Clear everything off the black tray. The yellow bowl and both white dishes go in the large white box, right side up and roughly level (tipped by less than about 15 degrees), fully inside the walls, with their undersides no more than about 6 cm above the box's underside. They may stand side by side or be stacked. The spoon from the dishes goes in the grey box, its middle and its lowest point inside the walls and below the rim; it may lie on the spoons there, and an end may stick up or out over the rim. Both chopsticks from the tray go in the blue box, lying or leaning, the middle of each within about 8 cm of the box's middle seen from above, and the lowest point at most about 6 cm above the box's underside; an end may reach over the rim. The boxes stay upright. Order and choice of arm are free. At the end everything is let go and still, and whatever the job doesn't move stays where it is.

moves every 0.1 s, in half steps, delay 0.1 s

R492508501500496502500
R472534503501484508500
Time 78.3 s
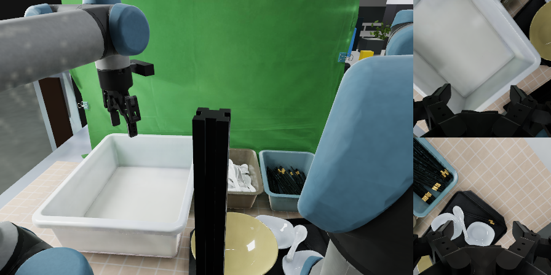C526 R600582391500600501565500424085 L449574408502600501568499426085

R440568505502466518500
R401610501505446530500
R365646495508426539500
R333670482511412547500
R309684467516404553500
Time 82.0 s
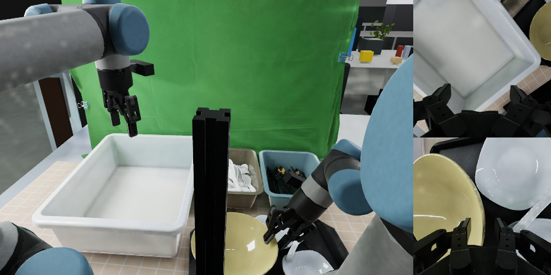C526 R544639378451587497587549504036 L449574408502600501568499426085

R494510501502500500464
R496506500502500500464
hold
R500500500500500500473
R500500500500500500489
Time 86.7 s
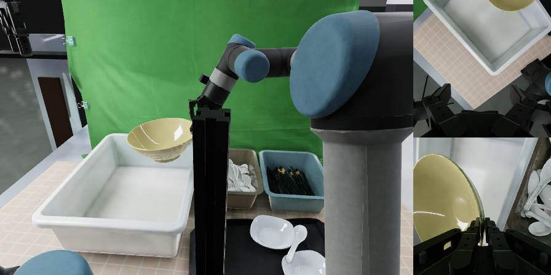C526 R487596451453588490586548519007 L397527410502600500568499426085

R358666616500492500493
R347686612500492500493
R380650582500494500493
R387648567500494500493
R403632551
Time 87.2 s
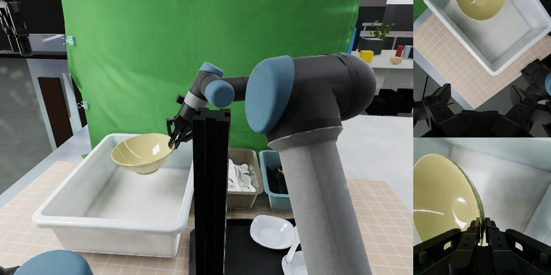C526 R468619467453588488585548522007 L397527410502600501568499426085

R422608537500496500493
R446578524
R467548514
R483528508
R491516505
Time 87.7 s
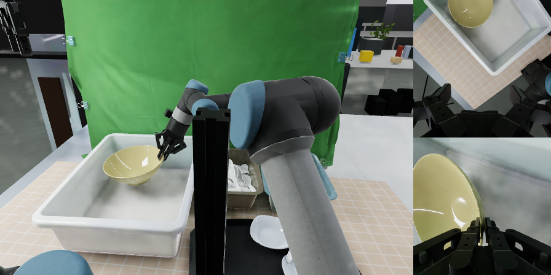C526 R459632471454588487584548523007 L397527410502600501568499426085

R494510503
R496506502
R498504500
hold
hold
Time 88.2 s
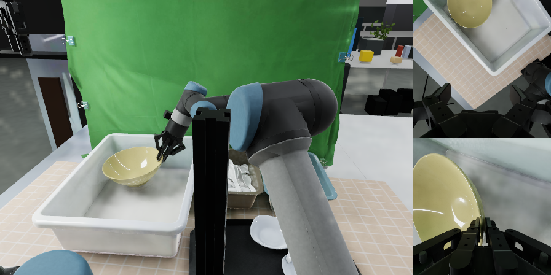C526 R458633472454588487584548523007 L397527410502600501568499426085

hold
R500512500
R502522500
R502532500
R502540498
R502538498
R502534498
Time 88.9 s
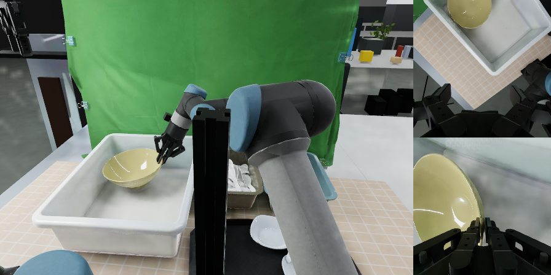C526 R458636472453588487584548524007 L397527410502600501568499426085

R502524498500500500519
R502516498500500500519
R502512498500500500519
R502510496498500500519
R514484500498500500514
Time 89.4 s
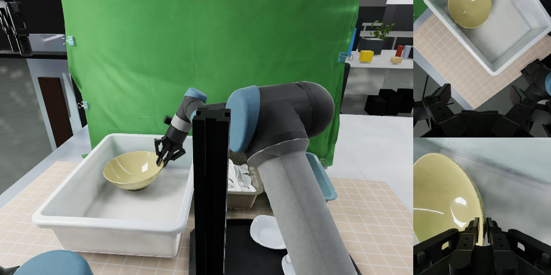C526 R458639472453587488584548524026 L397527410502600501568499426085

R527458503
R538418498
R547380491
R567364466499510492500
R582360443498520486500
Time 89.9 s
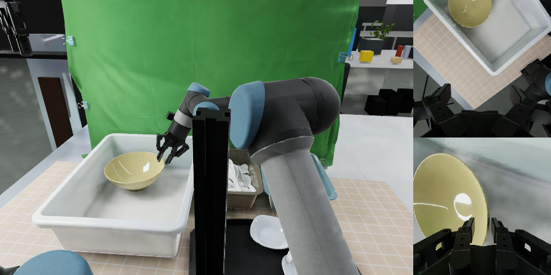C526 R462630471453587487584549523026 L397527410502600501568499426085

R598370421498526482500
R581402433498524484500
R586410424500526484500
R579422429500522484500
R577428431500522486500
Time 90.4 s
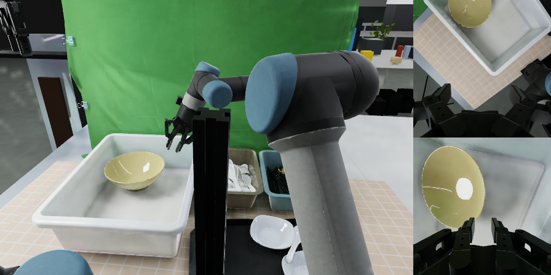C526 R475613460460591491591541511026 L397527410502600501568499426085

R559444449499516490500
R540462465499512492500
R526476481500506496500
R515486490
R512490497
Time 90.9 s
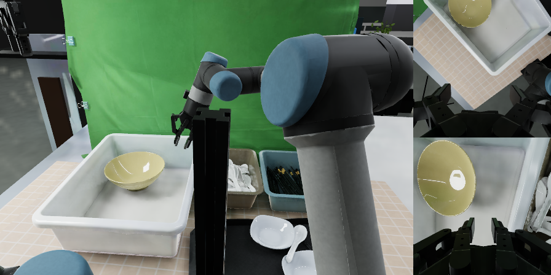C526 R480608454463593493592538506026 L397527410502600501568499426085

R508492499
R506494499
R504496500
hold
hold
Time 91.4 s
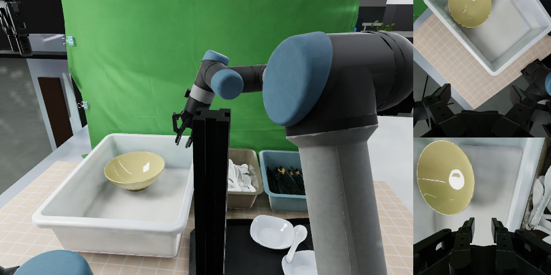C526 R481607454463593493593537506026 L397527410502600501568499426085

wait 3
R506502497500502500500
R525502489500506496500
R556504476499510494500
R594506455499516488500
R631512433498524484500
R663520407500530480500
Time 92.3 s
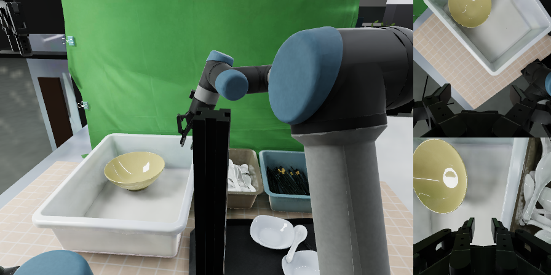C526 R491608449467594495594533500026 L397527410502600501568499426085

R688530382500536478500
R705542356499540474500
R660536382498532480500
R664548363498534478500
R666560345498536478500
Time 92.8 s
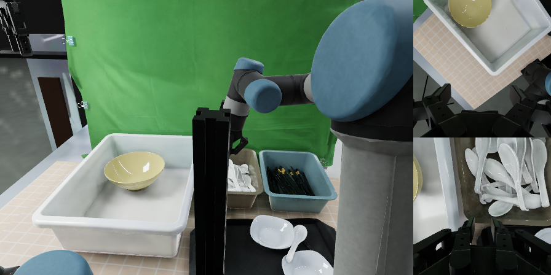C526 R516612433477597499596523484026 L397527410502600501568499426085

R677574319497540474500
R638562352498532480500
R637572340498532480500
R628580333498532480500
R627590321498534478500
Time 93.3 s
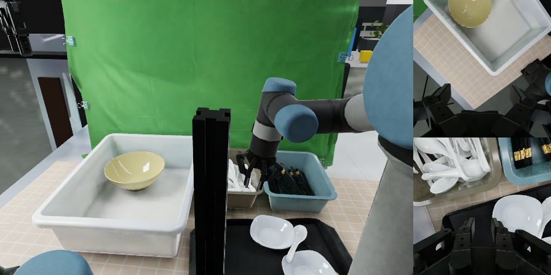C526 R539622409488599500593512467026 L397527410502600501568499426085

R619596318498534478500
R604592331498532480500
R583580356498526482500
R558562393499520488500
R537540432499512492500
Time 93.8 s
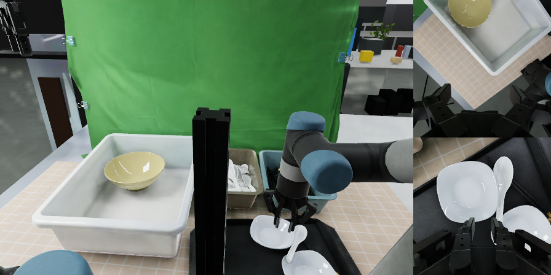C526 R555635384498600500588502452026 L397527410502600501568499426085

R520524462500508496500
R510512481
R505506493
hold
hold
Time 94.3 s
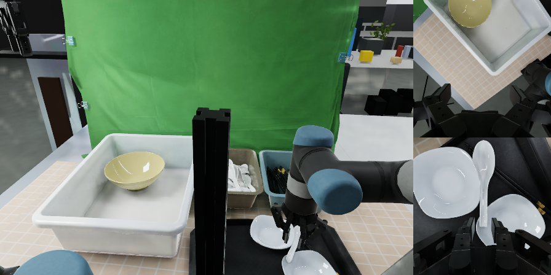C526 R557638379500600500586500449026 L397527410502600501568499426085

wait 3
R500510500
R500522498
R500532498
R500540498
R498542498
R498542498
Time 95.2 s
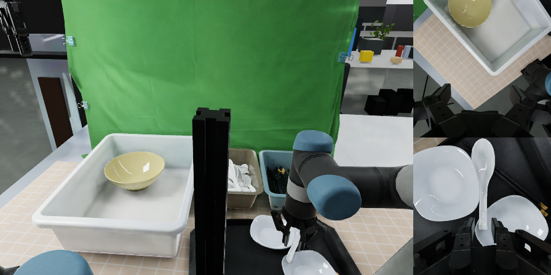C526 R557642379500600500586500449026 L397527410502600501568499426085

R498536498
R500530498
R500522498500498500474
R500514498500498500474
R498508500500498500474
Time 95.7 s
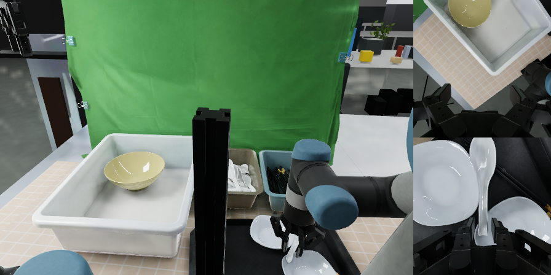C526 R558647379500600500586500449026 L397527410502600501568499426085

R498504500
R504490498500498500483
R507478493500498500486
R509456493500498500486
R511436493500500500486
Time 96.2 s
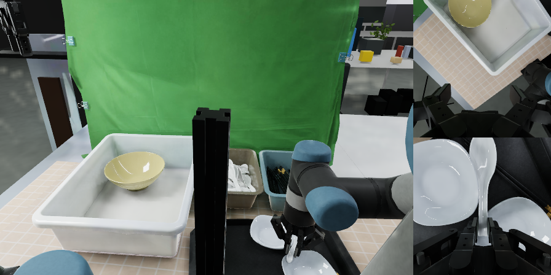C526 R558646378500600500586500449014 L397527410502600501568499426085

R504406516500496500490
R496382537500494500490
R482374572502484500490
R471372602504476498490
R462376625506470497490
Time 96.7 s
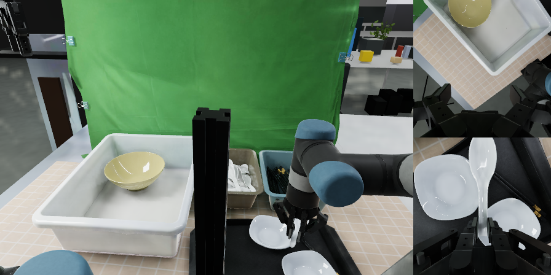C526 R558631383500600500588500453014 L397527410502600501568499426085

R467408602504474498490
R464412611504472500490
R462414615504472500490
R458408627504470500490
R459412621504472500490
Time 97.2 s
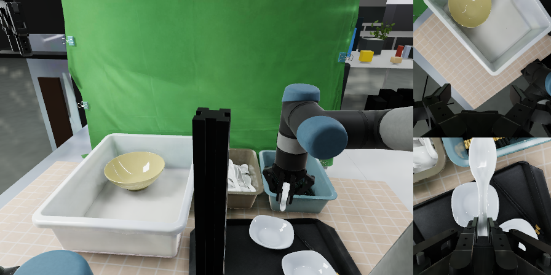C526 R552616403501600503595500468014 L397527410502600501568499426085

R462420611504474500490
R473442580504480500490
R481460550502486500490
R489476527502492500490
R493486513
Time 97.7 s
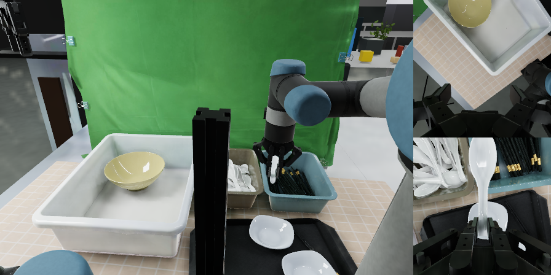C526 R548608414500600504597501476014 L397527410502600501568499426085

R497492506
R496494504
R498496502
hold
hold
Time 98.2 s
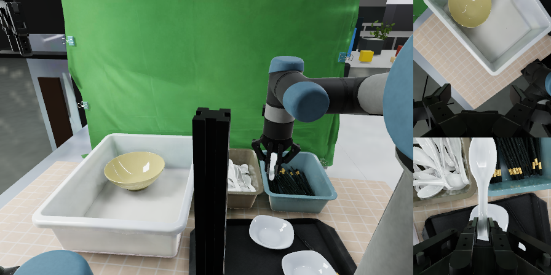C526 R548607415500600505597501477014 L397527410502600501568499426085

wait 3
R496508517500498500490
R485528562500492500490
R467560622502484500490
R449600679504476498490
R437636710504472498490
R447616671504476498490
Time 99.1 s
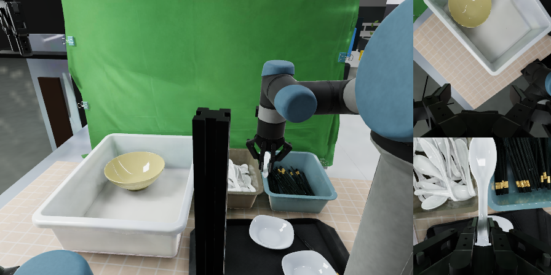C526 R543617433501600505599500486014 L397527410502600501568499426085

R447624657504478500490
R457606620504482500490
R469578584502488500490
R480552553502492500490
R487528530
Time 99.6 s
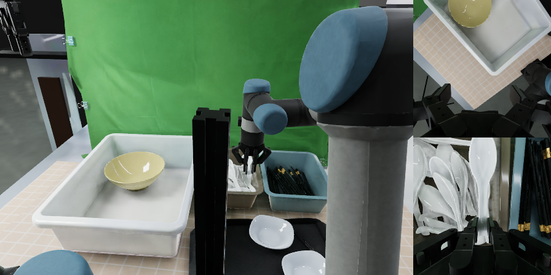C526 R537631450501600507600500494014 L397527410502600501568499426085

R494514515
R497506506
R498502504
hold
hold
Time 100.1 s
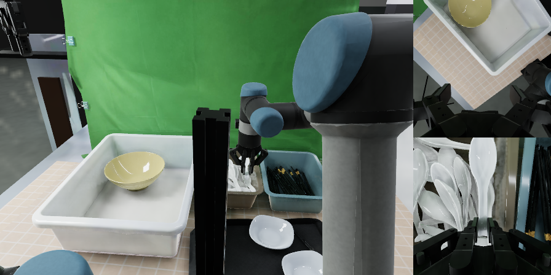C526 R536633451501600507600500495014 L397527410502600501568499426085

hold
R500510500
R500522500
R500526498
R502530498
R502524496498500500514
R502516496498500500512
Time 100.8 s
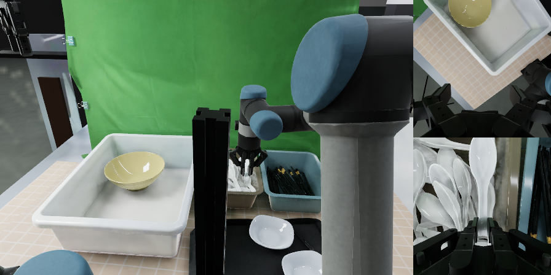C526 R536635452500600508600500495014 L397527410502600501568499426085

R501510494498500500512
R501508494498500500512
R501476494498500500511
R501446492
R506408483
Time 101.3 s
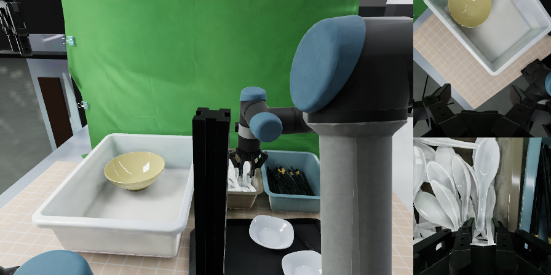C526 R536634451501600507600500495026 L397527410502600501568499426085

R511374475
R525368453497488506500
R539372435491474513500
R554378409488462517500
R566382388484452522500
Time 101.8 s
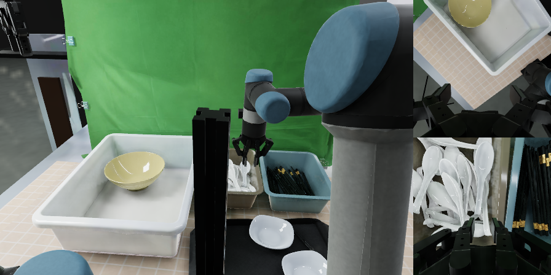C526 R539618445497600504600503502026 L397527410502600501568499426085

R566396386484452522500
R562408390484456522500
R545436420490468515500
R528458447493480511500
R517476470497490506500
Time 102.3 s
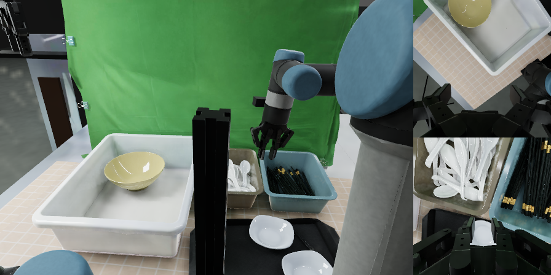C526 R548605431488599495596513523026 L397527410502600501568499426085

R508486483
R505492491
R503494494
R502496496
hold
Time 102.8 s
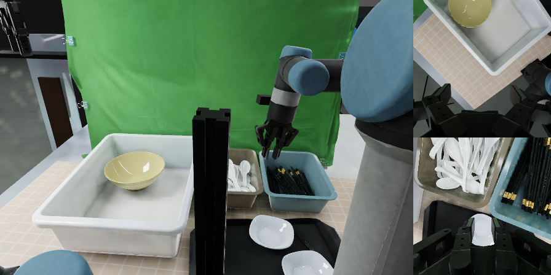C526 R549604429486599494596515525026 L397527410502600501568499426085

hold
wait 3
R502504500500498500500
R508514495496494498500
R519528486494486499500
R531546474490476501500
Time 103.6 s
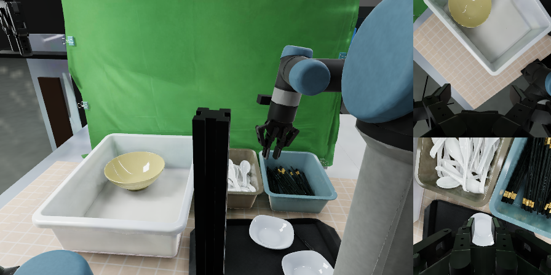C526 R550604428486599493595515526026 L397527410502600501568499426085

R544566461484466502500
R555582448480456504500
R563594435477448509500
R568602422473442513500
R571606412472438517500
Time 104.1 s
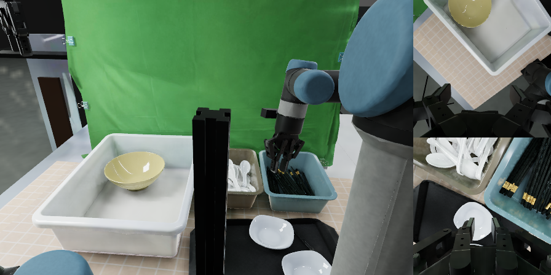C526 R558616420486597480586522546026 L397527410502600501568499426085

R570606402470436521500
R567604394469434528500
R562600388469434532500
R556592387472436535500
R550582388474440537500
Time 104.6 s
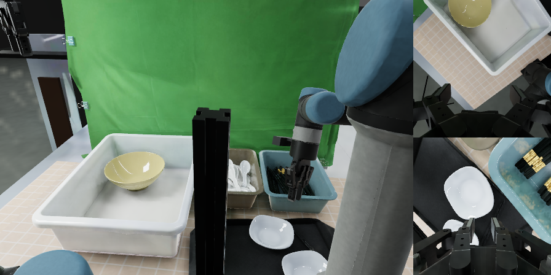C526 R567630406484591462565539565026 L397527410502600501568499426085

R542572393476446539500
R535562401478452537500
R526550413482458534500
R520540427485466530500
R514528446489476523500
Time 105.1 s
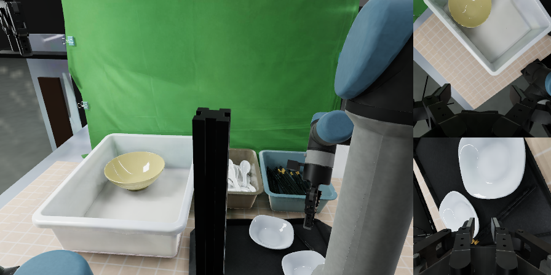C526 R572640391479583448538556574026 L397527410502600501568499426085

R510518465494484515500
R506512479495492509500
R503506490498496504500
R501504494
R502504498
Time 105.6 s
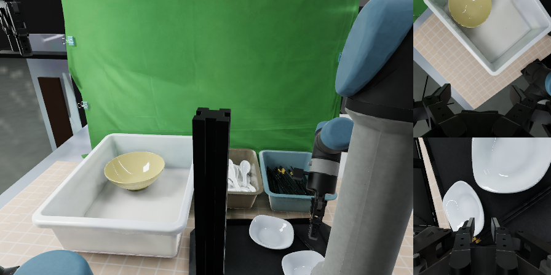C526 R573642387478580444530560574026 L397527410502600501568499426085

hold
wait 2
R499508494
R497516488
R494524483
R492530479
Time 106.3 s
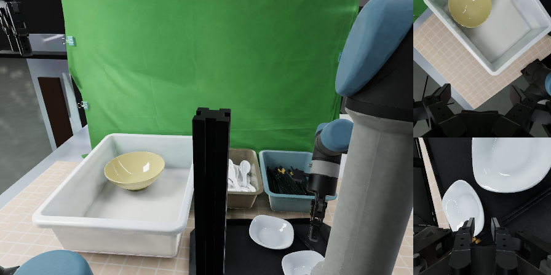C526 R573643386478580444529560574026 L397527410502600501568499426085

R489532477
R489534475
R489532477
R489532477
R490526481
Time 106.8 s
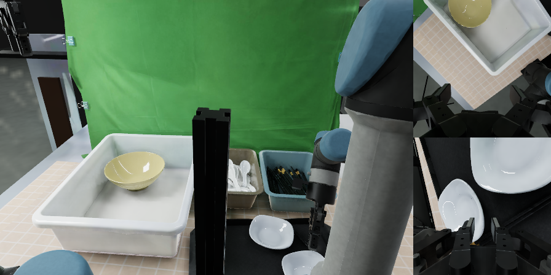C526 R572648382478580444529560574026 L397527410502600501568499426085

R490522485
R493514491498500500474
R493508495498500500474
R496504496500500500474
R496502498
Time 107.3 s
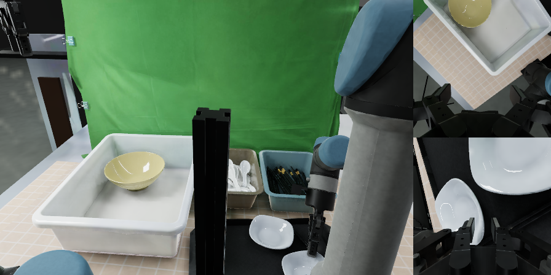C526 R572650381478579444529561574017 L397527410502600501568499426085

R496472498500500500484
R498442500500500500492
R483402506500500500492
R469372513500500500492
R433364528500496500494
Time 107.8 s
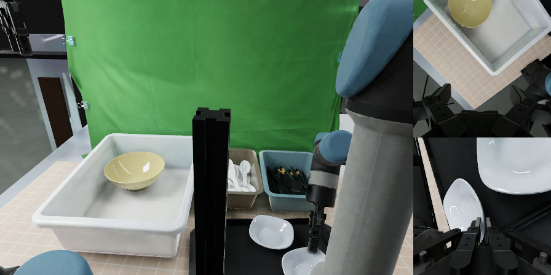C526 R571643380478579443529561574006 L397527410502600501568499426085

R402364539502492500494
R375370548502490500494
R394402538502492500494
R386406541502492500494
R378408544500492500494
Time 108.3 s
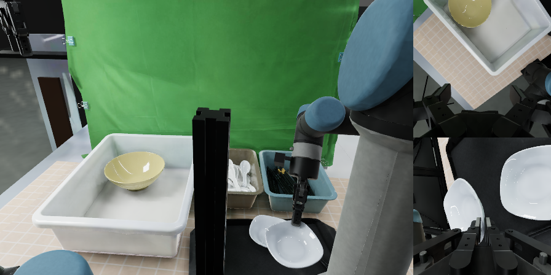C526 R556626386480579443526561575006 L397527410502600501568499426085

R365402549500490500494
R390420540500492500494
R384416541500492500494
R378412544500492500494
R365404549500492500494
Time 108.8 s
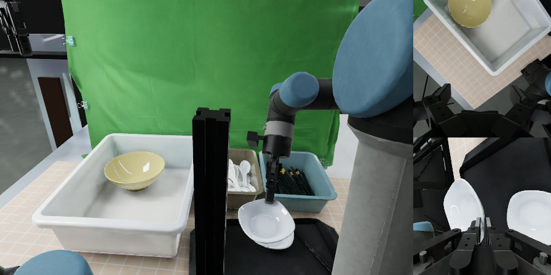C526 R539613393483579442523561576006 L397527410502600501568499426085

R390422538500492500494
R382418541500492500494
R376412542500492500494
R364404547500490500494
R390422538500492500494
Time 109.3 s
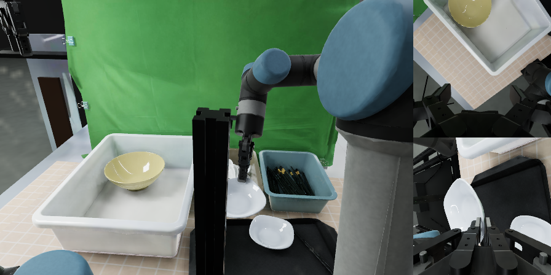C526 R519599400486579441519561577006 L397527410502600501568499426085

R384416541500492500494
R378412542500492500494
R364404547500492500494
R389422536500494500494
R384418539500492500494
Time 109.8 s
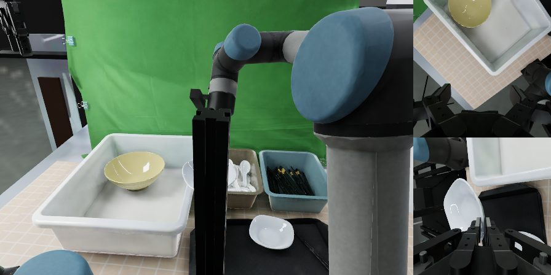C526 R503588406488579440516561578006 L397527410502600501568499426085

R380416540500492500494
R368408545500490500494
R378414540500492500494
R391422534500492500494
R422444523
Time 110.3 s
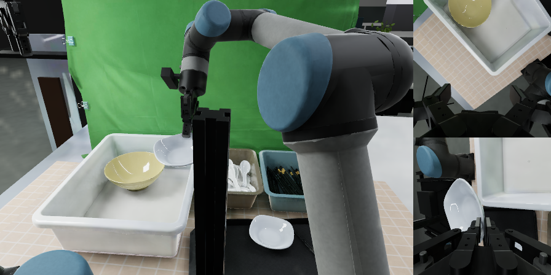C526 R485576413491579440512561578006 L397527410502600501568499426085

R449464512
R470478505
R484488502
R492492499
R496494498
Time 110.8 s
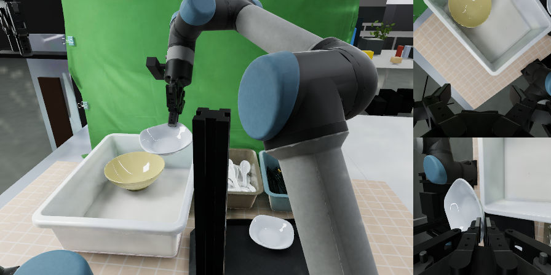C526 R479572415492579440511561579006 L397527410502600501568499426085

R498496498
hold
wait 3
R494518505
R478564519
R458632535
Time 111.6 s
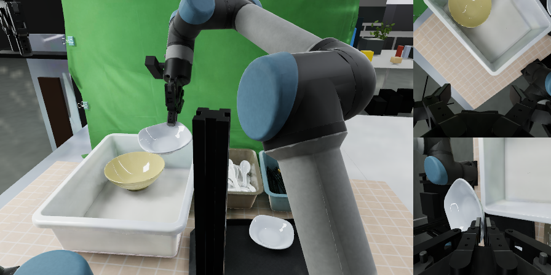C526 R478572415492579440511561579006 L397527410502600501568499426085

R437708545
R423772547
R437730533
R438752521
R444754506
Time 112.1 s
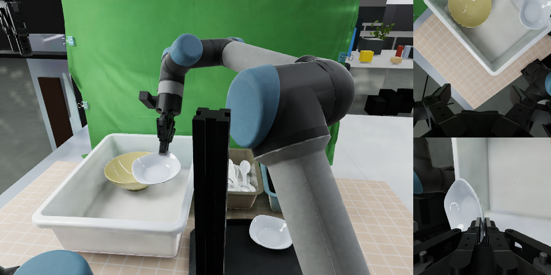C526 R469603421492579440511561579006 L397527410502600501568499426085

R458700501
R463692492
R475650489
R483608490
R491570493
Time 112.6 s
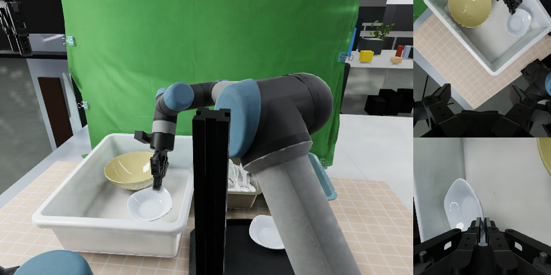C526 R463632421492579440511561579006 L397527410502600501568499426085

R495540494
R498522496
R500512498
R500506498
hold
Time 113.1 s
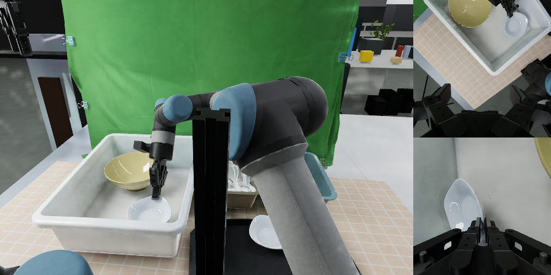C526 R462637421492579440511561579006 L397527410502600501568499426085

hold
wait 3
R500510500
R500520500
R500532500
R500540500
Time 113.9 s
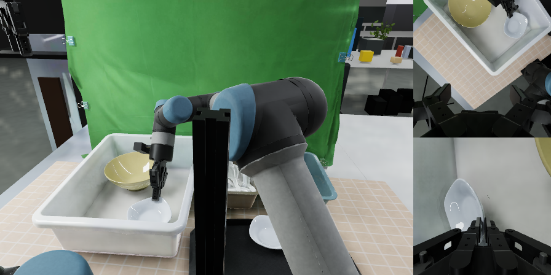C526 R462638420492579440511561578006 L397527410502600501568499426085

R500546500
R500548502
R500548502
R500548502
R500540500
